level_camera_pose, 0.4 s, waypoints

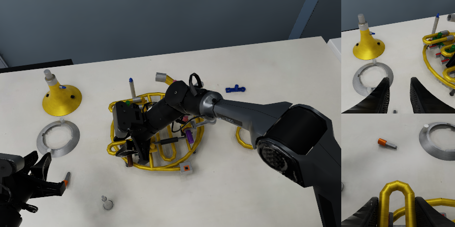R -128 639 325, -70 70 -17, -21 2 98, 38. L -273 540 245, 12 42 90, 99 1 -13, 22. Camera 736, 0 83 55, 100 0 0
R468660331430570483479502598038 L432635311512542590599501487022

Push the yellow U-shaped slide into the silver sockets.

R468659331430569483478501597000 L432635311511542590599501487023
